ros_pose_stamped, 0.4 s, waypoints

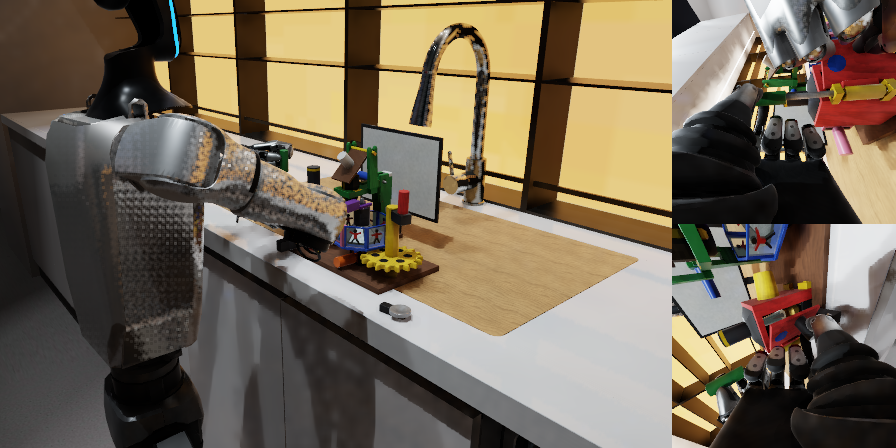R 285 95 64, 60 -23 -76, -40 -91 -5, 14, tips -4 -81 140, -3 -111 141, 3 -82 91, 19 -84 92, 32 -91 85. L 319 129 168, 2 -96 27, 100 2 0, 12, tips -1 89 135, -1 117 137, 6 89 85, 19 95 85, 32 100 78. Camera -221 -670 378, 60 73 -33, 77 -64 0
right_pose: {position: {x: 0.2848, y: 0.0947, z: 0.0640}, orientation: {x: 0.917, y: -0.201, z: 0.340, w: 0.049}}
right_gripper: {position: 0.0140}
right_thumb: {thumb_x: -0.0039, thumb_y: -0.0812, thumb_z: 0.1399}
right_index: {index_x: -0.0032, index_y: -0.1110, index_z: 0.1409}
right_middle: {middle_x: 0.0034, middle_y: -0.0822, middle_z: 0.0910}
right_ring: {ring_x: 0.0187, ring_y: -0.0841, ring_z: 0.0919}
right_little: {little_x: 0.0320, little_y: -0.0910, little_z: 0.0845}
left_pose: {position: {x: 0.3189, y: 0.1293, z: 0.1685}, orientation: {x: 0.423, y: 0.430, z: -0.559, w: 0.569}}
left_gripper: {position: 0.0120}
left_thumb: {thumb_x: -0.0009, thumb_y: 0.0891, thumb_z: 0.1351}
left_index: {index_x: -0.0005, index_y: 0.1166, index_z: 0.1373}
left_middle: {middle_x: 0.0058, middle_y: 0.0887, middle_z: 0.0851}
left_ring: {ring_x: 0.0189, ring_y: 0.0952, ring_z: 0.0845}
left_little: {little_x: 0.0323, little_y: 0.1000, little_z: 0.0783}

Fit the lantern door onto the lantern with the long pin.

right_pose: {position: {x: 0.2847, y: 0.0947, z: 0.0638}, orientation: {x: 0.917, y: -0.201, z: 0.341, w: 0.049}}
right_gripper: {position: 0.0000}
right_thumb: {thumb_x: -0.0039, thumb_y: -0.0809, thumb_z: 0.1400}
left_pose: {position: {x: 0.3194, y: 0.1305, z: 0.1602}, orientation: {x: 0.427, y: 0.431, z: -0.557, w: 0.568}}
left_gripper: {position: 0.0000}
left_thumb: {thumb_x: -0.0009, thumb_y: 0.0890, thumb_z: 0.1352}
left_index: {index_x: -0.0005, index_y: 0.1164, index_z: 0.1372}
left_middle: {middle_x: 0.0059, middle_y: 0.0887, middle_z: 0.0852}
left_ring: {ring_x: 0.0189, ring_y: 0.0952, ring_z: 0.0844}
